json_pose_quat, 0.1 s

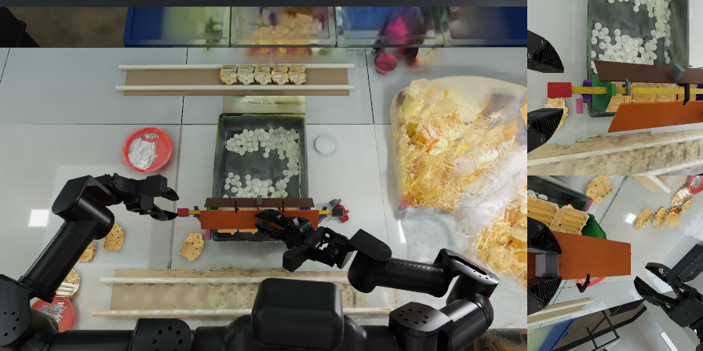R 332 65 313, 43 80 -43, 71 0 71, 26. L 376 329 302, 2 -48 -88, -100 -1 -2, 42. Camera 74 59 1389, 35 0 -94, 0 -100 0
{"right": {"position": [0.332, 0.065, 0.313], "rotation": [0.049, -0.465, -0.705, -0.533], "gripper": 0.026}, "left": {"position": [0.376, 0.329, 0.302], "rotation": [0.167, 0.687, -0.683, 0.182], "gripper": 0.042}}

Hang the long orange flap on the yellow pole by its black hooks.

{"right": {"position": [0.331, 0.067, 0.290], "rotation": [0.050, -0.466, -0.705, -0.532], "gripper": 0.000}}
